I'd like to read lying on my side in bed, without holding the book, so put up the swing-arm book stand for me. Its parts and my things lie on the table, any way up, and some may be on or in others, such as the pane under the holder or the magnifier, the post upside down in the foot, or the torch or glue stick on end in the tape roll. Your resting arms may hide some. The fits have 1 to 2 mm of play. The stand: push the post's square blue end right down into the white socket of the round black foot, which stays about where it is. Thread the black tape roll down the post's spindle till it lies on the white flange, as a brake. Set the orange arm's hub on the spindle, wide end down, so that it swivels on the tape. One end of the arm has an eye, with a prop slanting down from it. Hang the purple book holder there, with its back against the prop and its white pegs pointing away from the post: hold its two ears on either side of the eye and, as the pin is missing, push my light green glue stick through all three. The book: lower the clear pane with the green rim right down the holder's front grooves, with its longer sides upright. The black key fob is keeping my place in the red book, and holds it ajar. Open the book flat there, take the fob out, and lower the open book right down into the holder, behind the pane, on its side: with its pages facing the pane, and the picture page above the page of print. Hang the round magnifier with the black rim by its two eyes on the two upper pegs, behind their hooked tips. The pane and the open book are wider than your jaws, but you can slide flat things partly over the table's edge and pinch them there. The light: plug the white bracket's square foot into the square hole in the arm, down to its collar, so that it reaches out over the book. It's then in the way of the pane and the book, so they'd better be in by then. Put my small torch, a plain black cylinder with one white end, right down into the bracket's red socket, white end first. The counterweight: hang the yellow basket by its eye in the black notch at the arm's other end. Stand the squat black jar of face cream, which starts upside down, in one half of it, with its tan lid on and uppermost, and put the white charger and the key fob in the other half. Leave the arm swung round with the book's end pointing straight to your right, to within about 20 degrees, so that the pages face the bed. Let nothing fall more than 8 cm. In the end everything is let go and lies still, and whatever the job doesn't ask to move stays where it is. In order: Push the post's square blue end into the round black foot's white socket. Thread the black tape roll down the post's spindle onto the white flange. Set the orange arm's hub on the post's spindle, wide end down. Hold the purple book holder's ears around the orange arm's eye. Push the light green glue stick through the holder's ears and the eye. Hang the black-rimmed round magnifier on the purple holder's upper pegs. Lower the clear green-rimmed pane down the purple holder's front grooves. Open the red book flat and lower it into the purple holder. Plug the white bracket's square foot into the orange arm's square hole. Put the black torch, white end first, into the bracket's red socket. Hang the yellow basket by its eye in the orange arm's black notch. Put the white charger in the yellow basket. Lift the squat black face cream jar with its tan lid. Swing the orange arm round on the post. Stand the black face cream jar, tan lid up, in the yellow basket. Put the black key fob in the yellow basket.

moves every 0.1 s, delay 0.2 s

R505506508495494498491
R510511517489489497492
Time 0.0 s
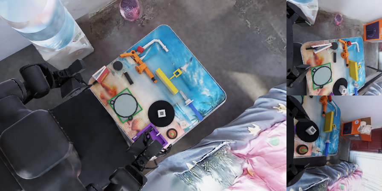C583 R525828245558555560572499430105e437789152 L432834318550582528549500413105e341788264

R515511522487487496485
R515509525488486495489e557504505
R515510524487486495485e557500507
R515511523487486495490
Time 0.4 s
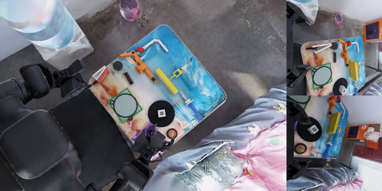C583 R529834252551563559582486445090e452790154 L432834318550582528549500413105e341788264

R515510524488486495485
R515511523487486495490
R515510523487486495485
R516510524487486495490
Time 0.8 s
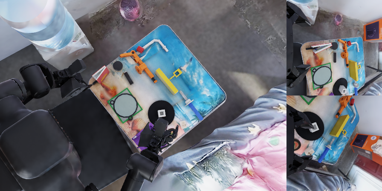C583 R534840261543571555590472466073e472789159 L432834318550582528549500413105e341788264

R516510523487486495485
R516510523487486495490
R516510523487486495486
R516511523487486495491
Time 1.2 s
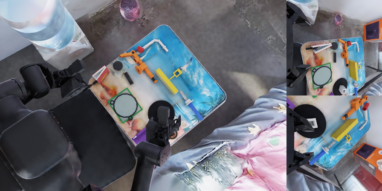C583 R539845269536579550593463490057e488785168 L432834318550582528549500413105e341788264

R517510522487486494491
R517510522487487494495
R516510524487487495500
R515510524487486495500
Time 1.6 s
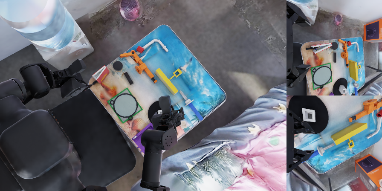C583 R544851277533585541590458516045e500779181 L432834318550582528549500413105e341788264

R515508521488487495500
R514507517490490496500
R512506514492492496500
R508503508495495497500
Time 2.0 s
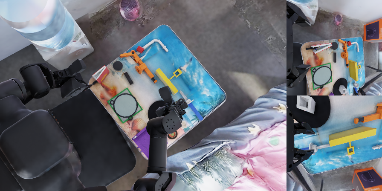C583 R549856286530590531582459540045e505774196 L432834318550582528549500413105e341788264

R506502506496496498500
R505503506496496499500
R505503508496496499500
R505502507496496498500
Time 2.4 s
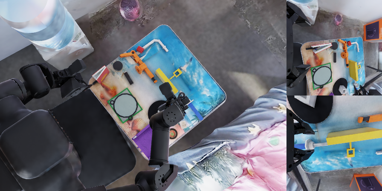C583 R551857288530591527579460547044e506772202 L432834318550582528549500413105e341788264

R505502506496496498500
R504502506496496499500
R505502506497497499500
R504500504
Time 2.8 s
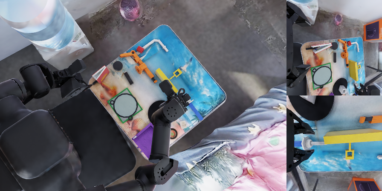C583 R553859290530592524576462553044e505771207 L432834318550582528549500413105e341788264

R502500501
hold
hold
hold
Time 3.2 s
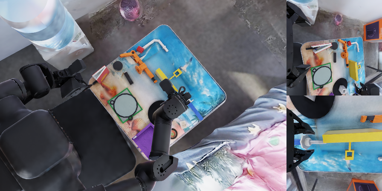C583 R554859291531592523574461555044e504771211 L432834318550582528549500413105e341788264

hold
R504508500
R507517499
R508519499
R506518500
R505516501
R506514502
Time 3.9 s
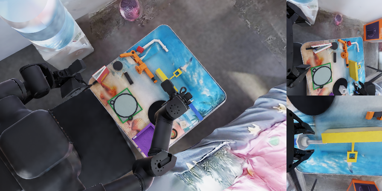C583 R556865291531592523574461555044e502771215 L432834318550582528549500413105e341788264

R504508501
R502502500
R501500500500501500460
R500500500500501500460
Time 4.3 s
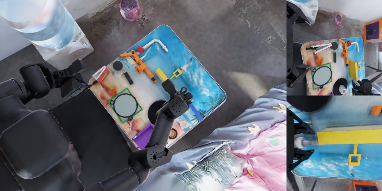C583 R557869292531592523574462555044e498771221 L432834318550582528549500413105e341788264

R500499501500500500468
R500499500500500500487
R500499500500500500487
R500500500500500500487
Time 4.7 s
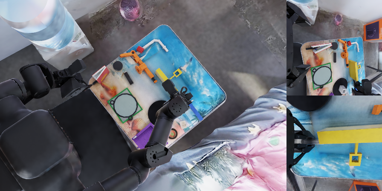C583 R557869292531592523574462555014e498771221 L432834318550582528549500413105e341788264

R500494500
R500488500
R500482500
R500479500
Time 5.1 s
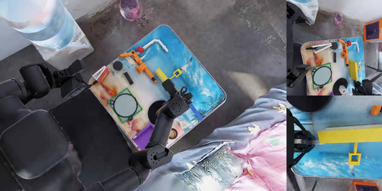C583 R557867292531592522575462555014e500771219 L432834318550582528549500413105e341788264

R501486501
R501494503
hold
hold
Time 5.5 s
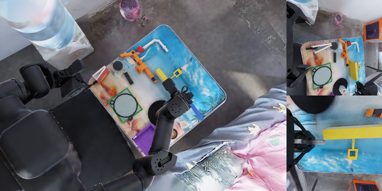C583 R557862292531592523574462555014e503770213 L432834318550582528549500413105e341788264

hold
R501494497503501501490 L502501495499502500500
R501489494505501502490 L504502490498504500500
R502488490505502502490 L506502487497505500500
R500489490505502502490 L506502487497505500500
R498489492505501503490 L506502488498505500500
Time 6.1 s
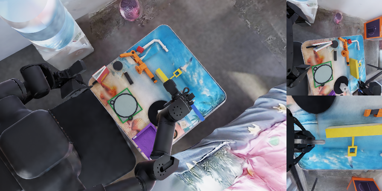C583 R558858290530592527576460552014e506770208 L433835315551583524545498411105e340788266

R499489491505501503490 L506503488498505501500e497500514
R500490491504501502490 L506503488497505501500e498500515
R499491491505502502490 L506503491498505500500
R498490492506502503490 L507503491498505500500
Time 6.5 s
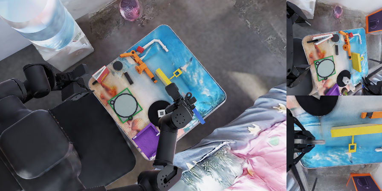C583 R558853287528590532578459548014e508770199 L436836309552584516538494408105e340789270

R498490491506502503490 L508504487497506500500
R499490492505502503490 L509504487497506500500
R498490492505501503490 L508504487497505500500
R498490492506501502490 L508504488497505500500
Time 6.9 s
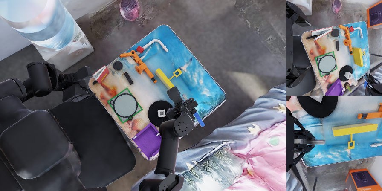C583 R558849284525589539580458543014e509769191 L439837305553585510532492406105e341789274

R498491492506502502490 L508504488497506501500e504502519
R497492492505502503490 L509504489497506501500e505502521
R497491493505501503490 L509505492497505500500
R498491493506501503490 L509505490497505500500
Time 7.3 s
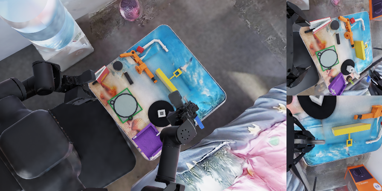C583 R557845282523586545583458537014e510769184 L442838300553585502524487404105e343790279

R497491493506502503490 L509505488497506501500
R497491492505502502490 L510504488497506501500
R497492494505501502490 L510505489498506500500e506501517
R497493494506501503490 L510505489498505500500e505500519
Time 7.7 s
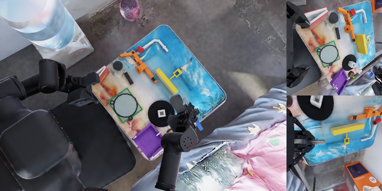C583 R557841279522583552585458532014e509769178 L446840296552585495517483403105e346791284

R497493493506502503490 L509506491497505501500
R497493493505502503490 L510505491497506500500
R496492494505502503490 L510505491497506500500
R496492494506502502490 L510506489497505500500
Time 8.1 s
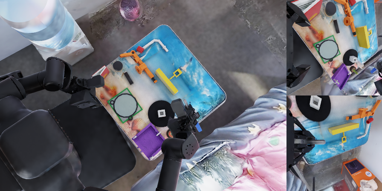C583 R556837277520579558587459527014e508769172 L450842292551585487510480403105e349792290

R497496495504501501490 L507504493499503500500
R497497495503500502490 L507504494499504501500e507499515
R496494496504501502490 L509505493498505501500e509498520
R497493495505502502490 L511506494498505500500
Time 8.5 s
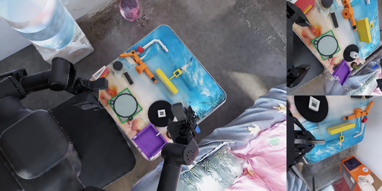C583 R554835276518576562588459523014e507768168 L453844287550585481504476403105e352793294

R496494495505501503490 L510506492497505500500
R496495495505501503490 L510506491497505500500
R497494495505502502490 L511506492498505500500
R496496496504501502490 L508504494499504501500e510497517
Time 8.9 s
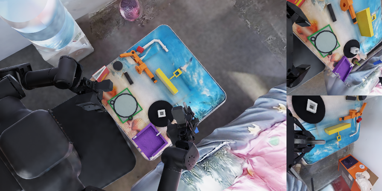C583 R554832274518572567590460519014e506768164 L457846284548584475497473404105e356792300

R496497496504501502490 L508504495498504501500e511496519
R496496496505501502490 L510506495498505500500
R495495496505501502490 L511507493498505500500
R496496496505502503490 L510507493498505501500
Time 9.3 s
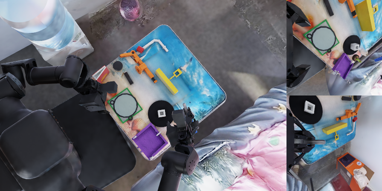C583 R552830273517567572591462515014e504768161 L461848281546583469491470405105e361792305

R496496496505502503490 L511506493498505501500
R496496495505501502490 L512506492497505500500e516496515
R496496496504501502490 L510505493498504500500e513495514
R495497496503501502490 L508507496499504501500
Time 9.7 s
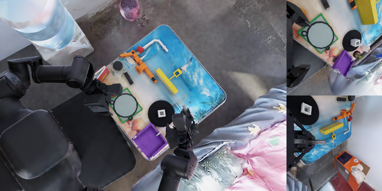C583 R551827272516562577593464509014e503768157 L466850278543582462484466407105e368791310

R495496498504501502490 L510506494498505500500
R495496497505501502490 L512506494498505500500
R495497497505502502490 L512507494498504500500
R495497496505502503490 L512507494497504500500
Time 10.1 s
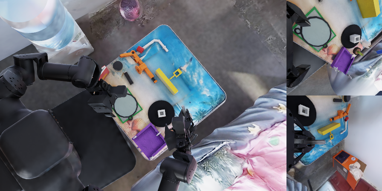C583 R549826272516558580594465506014e501768155 L469853276540581458479463409105e373790313

R494497497505501503490 L511507494498505501500
R495497497504501502490 L511506495498505501500
R495498497504501502490 L512506494498504500500
R494498498504501502490 L512508496499504500500
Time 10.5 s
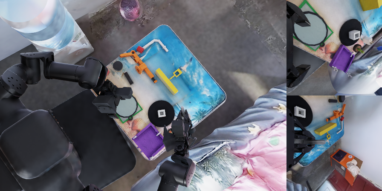C583 R548824271516553583595468502014e499768153 L473855273537579452473459413105e380790314

R495498498504501502490 L512507495498505500500
R494498498505501502490 L513507496498505500500
R495498498505502503490 L512508497498504501500
R495500497504502503490 L512508496498504501500
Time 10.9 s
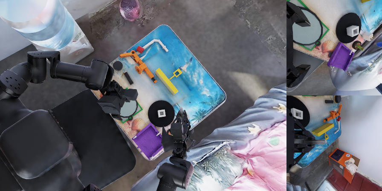C583 R546822271516547587595470499014e498769151 L478858271534578447468457416105e387789315

R495498498504501502490 L512507496498504500500
R495499499503501502490 L509505497499503500500
R492498499506502503490 L503503500
R487496499511503505490
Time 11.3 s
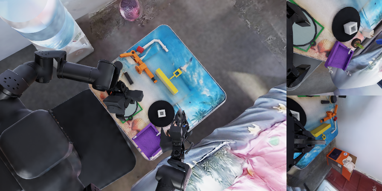C583 R544821270517542589596474494014e495770149 L483860269531576443464454419105e393788315

R486498498511503506490
R486502498510503506490
R486500500510503505490
R485501500510503505490
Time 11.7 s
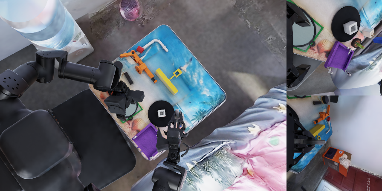C583 R539819270518530594597480488014e491773148 L483860269530576443463454419105e394788315

R490502499506502504490
R492503499505502503490
R492501501506502503490
R489503502507502504490
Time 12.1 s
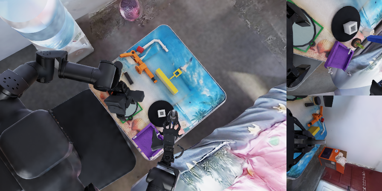C583 R535819271519521596598486483014e486777149 L483860269530577443463454419105e394788315

R490503501506502503490
R491503501505502503490
R493502500503501502490
R494503501503501502490
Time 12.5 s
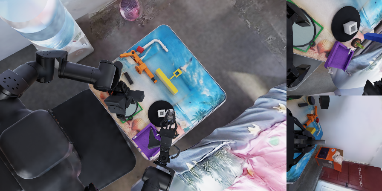C583 R532819272521513597598492480014e482780150 L483860269530577443463454419105e394788315

R494503501503501502490
R493503502503501502490
R494503501503500502490
R495503501
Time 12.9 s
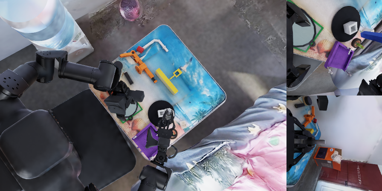C583 R529820273522508597598495478014e480782151 L483860269530577443463454419105e394788315

R495503501502501501490
R495502501503501501490
R494504501
R495503501502501502490
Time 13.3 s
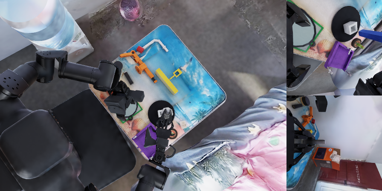C583 R528820273523505597597497478014e478784152 L483860269530577443463454419105e394788315

R495502502503501502490
R494503501502501502490
R494503501502500501490
R495502501502500501490
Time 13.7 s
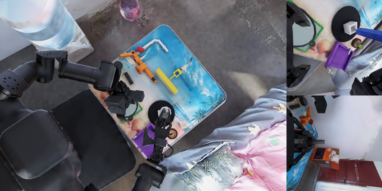C583 R526821274524503597597499476014e476786154 L483860269530577443463454419105e394788315

R496503501502501501490
R498501500
R498501500
hold
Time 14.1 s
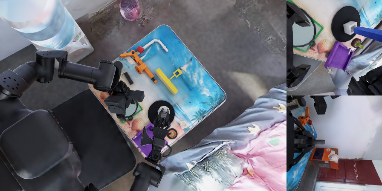C583 R525821274524501597597501476014e475787155 L483860269530577443463454419105e394788315

hold
R498502499
R497503498502501498490
R498505499
R499509499
R500508499
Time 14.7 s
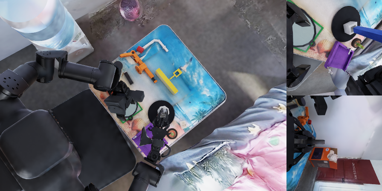C583 R524823274525499597597499475014e473788156 L483860269530577443463454419105e394788315

R501507500
R501506501
R500507501
R500507500
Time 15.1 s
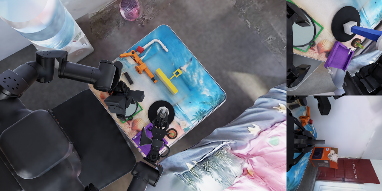C583 R525826274525499597597499475014e472789158 L483860269530577443463454419105e394788315

R500508500
R500508500
R500508501
R500508501
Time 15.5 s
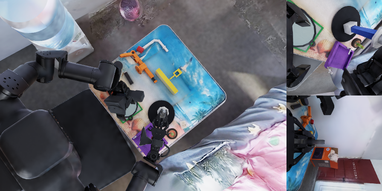C583 R525828274525498597597499475014e472790160 L483860269530577443463454419105e394788315

R500508500
R500508500
R500507501
R500505501
